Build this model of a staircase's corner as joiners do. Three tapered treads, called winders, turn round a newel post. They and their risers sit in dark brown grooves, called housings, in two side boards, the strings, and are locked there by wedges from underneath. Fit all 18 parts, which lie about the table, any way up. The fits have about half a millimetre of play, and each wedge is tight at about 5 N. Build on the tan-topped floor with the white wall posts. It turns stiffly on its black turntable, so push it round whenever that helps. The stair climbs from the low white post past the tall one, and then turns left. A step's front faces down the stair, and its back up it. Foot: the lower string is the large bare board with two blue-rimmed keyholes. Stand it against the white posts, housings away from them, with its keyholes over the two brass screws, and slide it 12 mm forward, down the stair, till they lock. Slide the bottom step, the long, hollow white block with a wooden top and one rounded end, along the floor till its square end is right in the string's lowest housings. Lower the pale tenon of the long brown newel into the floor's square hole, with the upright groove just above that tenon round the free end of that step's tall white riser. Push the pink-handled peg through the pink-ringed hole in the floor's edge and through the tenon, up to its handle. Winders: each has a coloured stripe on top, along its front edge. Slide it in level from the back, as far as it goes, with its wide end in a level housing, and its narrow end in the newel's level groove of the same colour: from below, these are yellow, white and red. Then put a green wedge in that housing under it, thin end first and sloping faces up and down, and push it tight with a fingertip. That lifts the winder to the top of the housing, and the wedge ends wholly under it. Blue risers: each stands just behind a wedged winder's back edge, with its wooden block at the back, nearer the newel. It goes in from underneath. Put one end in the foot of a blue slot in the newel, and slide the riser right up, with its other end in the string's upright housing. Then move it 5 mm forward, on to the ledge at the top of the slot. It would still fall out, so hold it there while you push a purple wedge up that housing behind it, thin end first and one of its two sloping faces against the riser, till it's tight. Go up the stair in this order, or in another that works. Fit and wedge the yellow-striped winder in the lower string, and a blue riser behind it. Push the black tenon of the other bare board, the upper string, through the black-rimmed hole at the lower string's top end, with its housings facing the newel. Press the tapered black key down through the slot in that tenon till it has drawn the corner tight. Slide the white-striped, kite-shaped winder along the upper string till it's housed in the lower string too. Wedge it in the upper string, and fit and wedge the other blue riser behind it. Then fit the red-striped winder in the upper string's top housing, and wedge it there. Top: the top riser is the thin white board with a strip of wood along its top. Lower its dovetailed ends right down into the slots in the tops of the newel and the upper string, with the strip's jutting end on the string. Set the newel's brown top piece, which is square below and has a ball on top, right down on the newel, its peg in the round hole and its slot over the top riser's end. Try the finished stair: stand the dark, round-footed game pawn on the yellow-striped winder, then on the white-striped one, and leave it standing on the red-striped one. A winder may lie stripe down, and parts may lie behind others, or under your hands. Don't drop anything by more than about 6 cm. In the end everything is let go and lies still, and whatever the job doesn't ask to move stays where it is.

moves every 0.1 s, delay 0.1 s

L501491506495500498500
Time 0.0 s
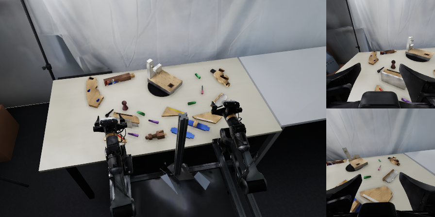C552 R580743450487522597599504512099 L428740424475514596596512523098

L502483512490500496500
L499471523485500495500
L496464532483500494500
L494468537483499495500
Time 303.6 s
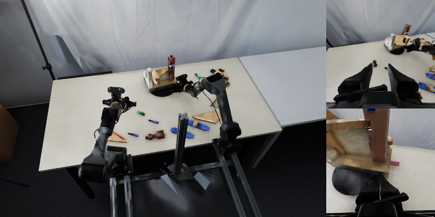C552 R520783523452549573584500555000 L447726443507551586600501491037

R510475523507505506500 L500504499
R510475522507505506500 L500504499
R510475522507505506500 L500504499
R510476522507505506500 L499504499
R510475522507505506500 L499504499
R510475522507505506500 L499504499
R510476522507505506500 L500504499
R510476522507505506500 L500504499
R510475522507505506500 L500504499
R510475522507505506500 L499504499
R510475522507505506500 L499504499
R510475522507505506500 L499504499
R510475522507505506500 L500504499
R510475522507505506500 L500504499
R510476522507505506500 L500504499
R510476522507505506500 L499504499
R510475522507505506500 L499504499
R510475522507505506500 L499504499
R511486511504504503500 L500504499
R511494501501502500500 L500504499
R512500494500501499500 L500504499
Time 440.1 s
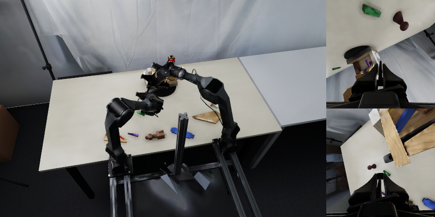C552 R478743478454585527588548498016 L476752472474551582410456499018

R501502499 L497499501
L496498501
L496498501
L496498501
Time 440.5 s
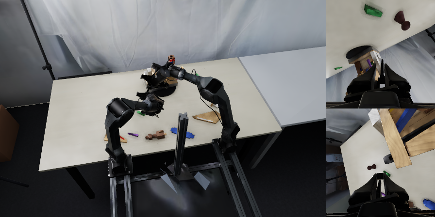C552 R478744478454585527588548498016 L476753472475551582410456500018

L496498501
R503489499504497497490 L496499501
R506476499508495496490 L496499501
R506462500513492495490 L494496493500496500500
R506452502517491495490 L491493485500495501500
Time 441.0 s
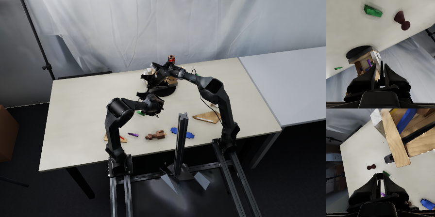C552 R479741478456585529589546502016 L476752472475551582410456500018

R504458502515493496490 L490493484500494501500
R505457502515494497490 L488496485498496498512
R507455502515494496490 L486498485497497496512
R508458501514494496490 L487499487497498495505
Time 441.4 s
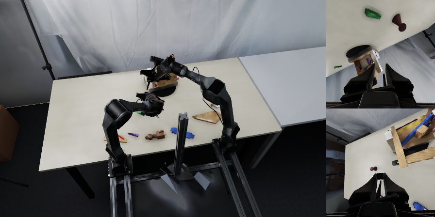C552 R480727480456581539590540518016 L475749468474552581409458498030

R510455501515495496490 L486503491496499491500
R511454501516496496490 L484506495495500487500
R512455501516497496490 L483507497495501486500
R514453501516498496490 L484506497496501485500
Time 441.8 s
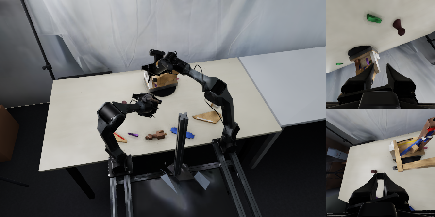C552 R481716480456576547590534528016 L472749466481557580405468500030

R515452500516498496490 L485505495497502485500
R515455500515499497490 L487504495497502486500
R514471506514501494490 L488501492498502483500
R512487512513503490490 L488499491499503480500
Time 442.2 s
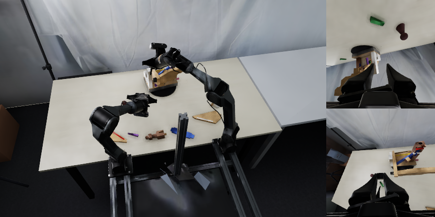C552 R485702481457568559590525536015 L468749465494561579401486504030

R508509516509504486490 L490495490501503479500
R505525519506505485490 L493492490503503480500
R503531518504505486490 L495492491503503483500
R502531514503505488490 L497491494503503482500
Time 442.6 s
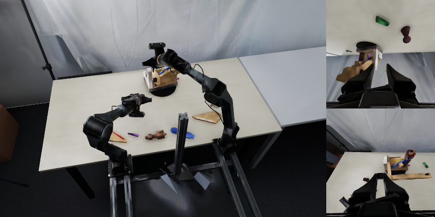C552 R486708487469569566593509535015 L465746462510558581401506508030

R502529511503504490490 L499490497504504480500
R502518507502503494490 L503493511501505478500
R502508505502502498490 L506496524499506477500
R501500503 L504498534498506477500
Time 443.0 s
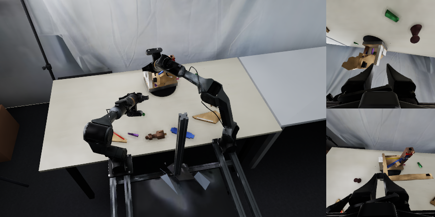C552 R487715489477571567595500533015 L465743464524552582404524513030

R501497502 L500496540500506477500
R501495501 L498495531500503482500
R502495501 L492493530502502482500
R501496501 L485492533503502481500
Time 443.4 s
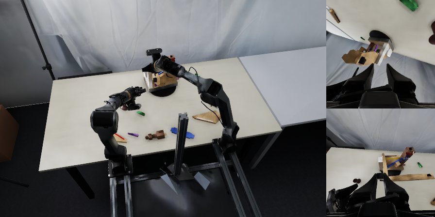C552 R487716489477570567595500532016 L465743476541546579413545520030

R501496500 L486493527503501484500
R501496500 L484492524504500485500
R501496500 L483492521504500485500
R501496500 L481492520504500485500
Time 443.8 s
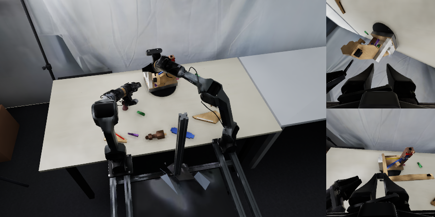C552 R487716489477570568595500532016 L460742484550536579421557523030

R501496500 L482492517504499487500
R501495500 L484493513504499489500
R501496500 L486494511503499491500
R501496500 L487494509502499492500
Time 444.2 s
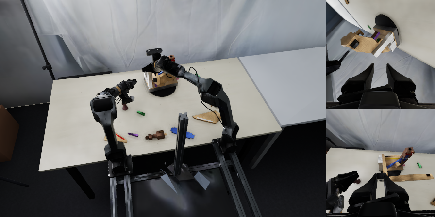C552 R487716489477570568595500532016 L456741488553529580427564526030

R501497499 L488494508502498493500
R500497499 L489495507502498493500
R500497499 L489496506502499493500
R500497500 L489495507502499493500
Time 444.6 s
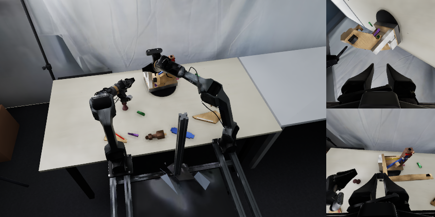C552 R487716489477570568595500532016 L453740490555524580430566527030

R501497500 L491495506502498494500
R501497500 L494496504501498495500
R500497500 L495497503500498496500
R501497500 L495497502500498496500
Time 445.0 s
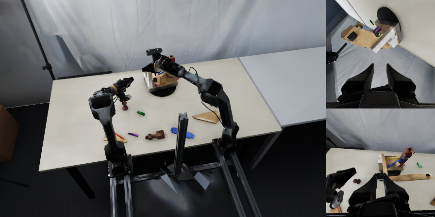C552 R487716489477570568595500532016 L452740491556522580432568528030

R501497500 L495497503500498496500
R501497500 L495497502500498497500
R501497500 L495498502500498497500
R500497500 L495498503500498497500
R500498500 L495498503500498497500
L496497502500498497500
L496498502500498497500
L495498502500498497500
R500502500 L495498502500498497500
R500505501 L496497502500498497500
R500508501 L496497502500498497500
R500509501500500499490 L495498502500498497500
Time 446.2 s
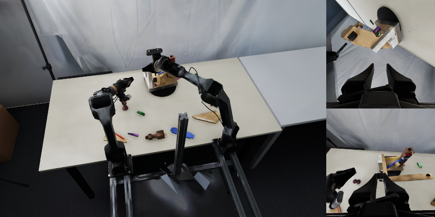C552 R487717489477569568595500532016 L452740491556522580433568528030

R500509501 L495498502500498497500
R500509500 L496497502500498497500
R500506500 L496497502500498497500
R500503500 L495498502500498497500
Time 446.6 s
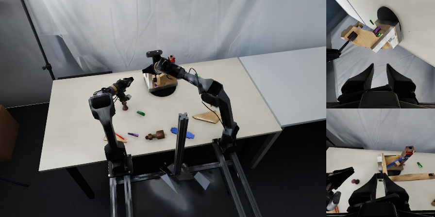C552 R487720490478570568595499531016 L452740491556522580433568528030

L495498502500498497500
L496498502500498497500
L496497502500498497500
L496498502500498497500
L495498502500498497500
L495497502500498497500
L496498502500498497500
R500502500 L495498502500498497500
R500504500 L496498502500498497500
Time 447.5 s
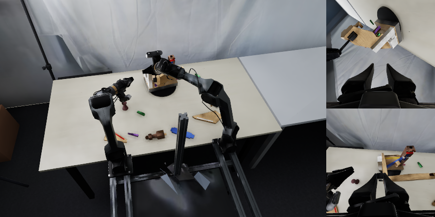C552 R487720490478570568595499532016 L452740491556522580432568528030

R500505500 L496497502500498497500
R500506500 L496498502500498497500
R500507500 L495498502500498497500
R500507500 L495498502500498497500
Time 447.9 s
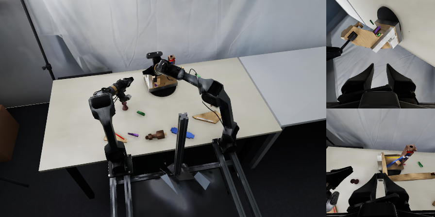C552 R487722490478570568595499531016 L452740491556522580432568528030

R500508500500500499490 L496498502500498497500
R500508499 L496497502500498497500
R500507499 L496497502500498497500
R500508500 L495498502500498497500
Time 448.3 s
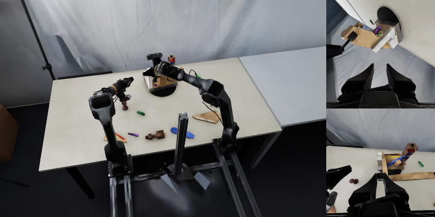C552 R487724490478569569595499532016 L452740491556522580432568528030

R500509500 L495497502500498497500
R501509499499500499490 L496497502500498497500
R501507499 L496498502500498496500
R501508499 L496498502500498496500
